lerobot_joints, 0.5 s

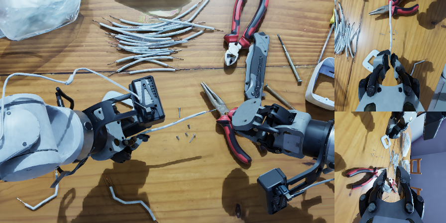R joints -7 -20 -34 -110 -99 11 -17, 341 -122 110, 34 85 -40, 53 17 83, 24. L joints 26 -44 0 -105 32 -13 -35, 338 40 66, 10 -59 -80, -97 -25 6, 2. Camera 216 2 902, 19 -1 -98, -7 -100 0
{"right_j1.pos": -6.9, "right_j2.pos": -20.2, "right_j3.pos": -34.2, "right_j4.pos": -109.8, "right_j5.pos": -99.2, "right_j6.pos": 11.0, "right_j7.pos": -17.3, "right_grip.pos": 20, "left_j1.pos": 26.5, "left_j2.pos": -44.5, "left_j3.pos": 0.1, "left_j4.pos": -105.4, "left_j5.pos": 31.6, "left_j6.pos": -12.5, "left_j7.pos": -35.2, "left_grip.pos": 2}

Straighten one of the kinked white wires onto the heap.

{"right_j1.pos": -13.1, "right_j2.pos": -20.8, "right_j3.pos": -35.5, "right_j4.pos": -116.3, "right_j5.pos": -93.7, "right_j6.pos": 18.1, "right_j7.pos": -10.0, "right_grip.pos": 21, "left_j1.pos": 21.8, "left_j2.pos": -49.8, "left_j3.pos": 0.1, "left_j4.pos": -93.0, "left_j5.pos": 35.7, "left_j6.pos": -21.6, "left_j7.pos": -34.4, "left_grip.pos": 0}
